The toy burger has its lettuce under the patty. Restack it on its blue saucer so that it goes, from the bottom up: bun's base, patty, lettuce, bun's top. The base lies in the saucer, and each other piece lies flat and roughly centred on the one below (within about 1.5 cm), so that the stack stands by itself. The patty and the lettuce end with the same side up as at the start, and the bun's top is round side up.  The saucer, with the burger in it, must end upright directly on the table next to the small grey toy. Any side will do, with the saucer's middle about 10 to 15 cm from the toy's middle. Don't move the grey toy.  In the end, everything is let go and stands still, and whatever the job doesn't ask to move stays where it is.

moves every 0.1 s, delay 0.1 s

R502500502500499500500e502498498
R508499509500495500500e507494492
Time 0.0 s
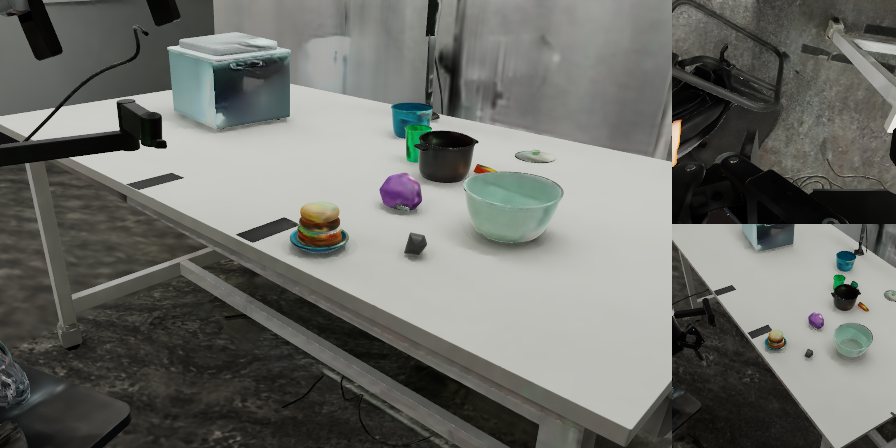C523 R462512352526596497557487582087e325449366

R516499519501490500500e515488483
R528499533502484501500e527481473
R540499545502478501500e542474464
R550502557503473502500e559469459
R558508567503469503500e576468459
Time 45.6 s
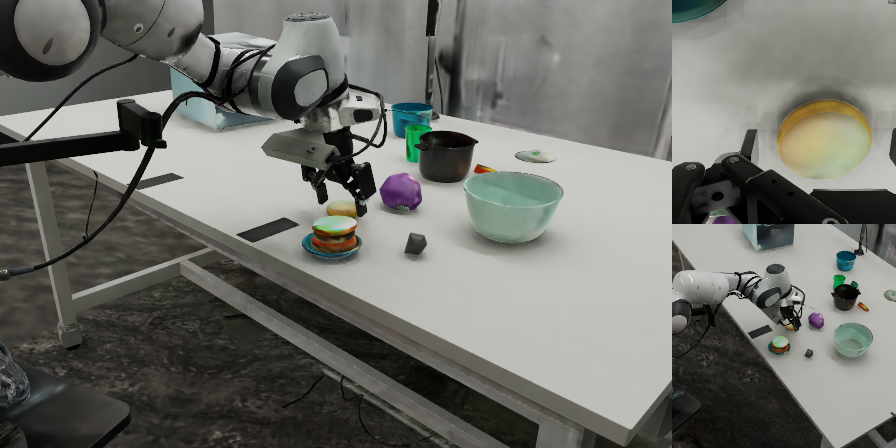C523 R500604509515597518424500565084e416511408

R503500501502499499460
R503500502502499499460
R502500502502499499460
R502501501501499499460
R501501500501499499460
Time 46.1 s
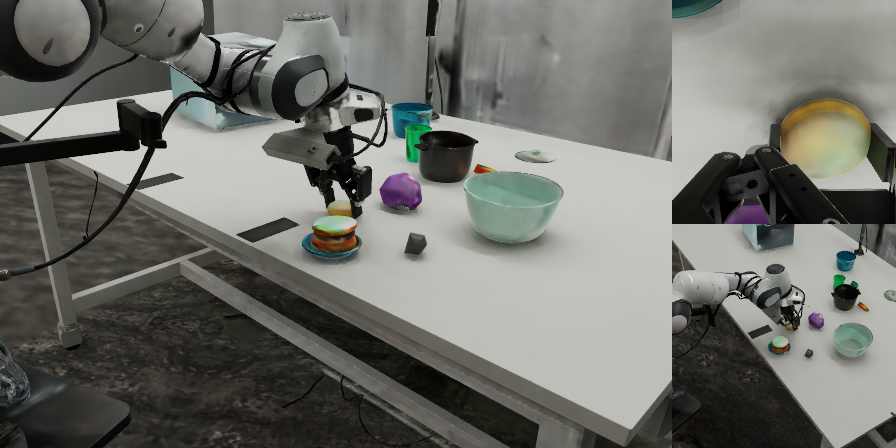C523 R501604509516597519424500565058e416511408

R500501500500499500460
hold
R499501499
R499501499
R499501499
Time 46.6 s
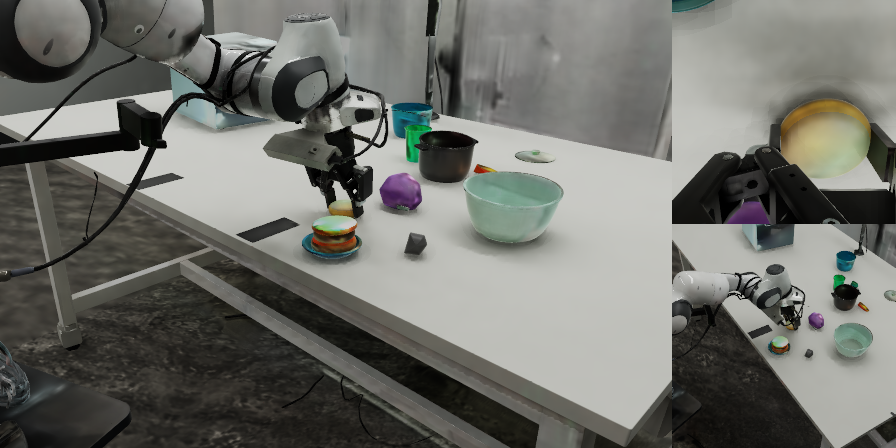C523 R501604509517597520424500565058e416511408

R499501499
R499501499
R499501499
R499501499
R499501499
R499496499
R499492499
R498482496
R498473494
R496461484500501500490
R493453473500502501490
R489454462500503501490
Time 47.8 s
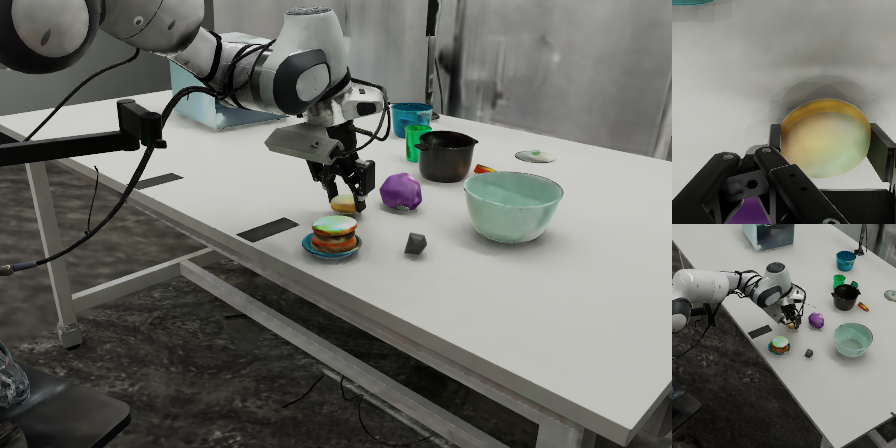C523 R502599508517597520424500565058e416505406

R487458453500504501490
R485469459500503501490
R482476455500504501490
R481481452500504501490
R482485460500504500490
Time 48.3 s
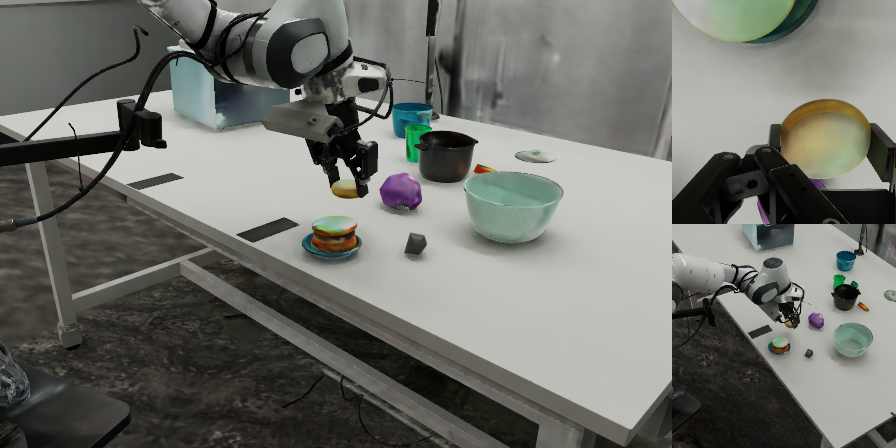C523 R502590495517597518427500568058e415487401

R482486457501504500490
R483486457501504500490
R484487462502504500490
R485490464502504500490
R485492469502503500490
